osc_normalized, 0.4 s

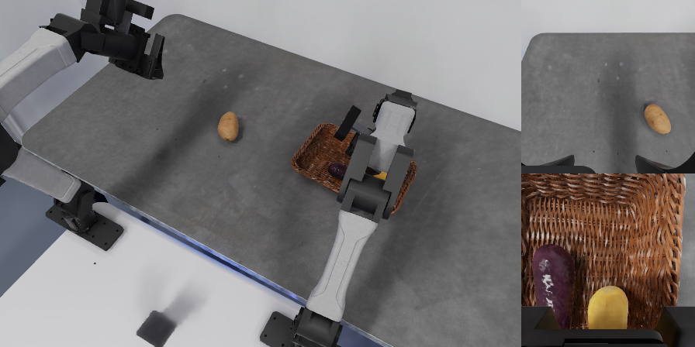R 484 -265 36, 13 28 -95, 99 -4 13, 34. L 332 307 242, 74 1 -67, 0 -100 -2, 74. Camera -221 -313 895, 52 28 -81, 48 -88 0

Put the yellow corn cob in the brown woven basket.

[0.001, -0.002, -0.001, 0.000, 0.000, 0.000, 1.00, 0.000, 0.000, 0.000, 0.000, 0.000, 0.000, -1.00]
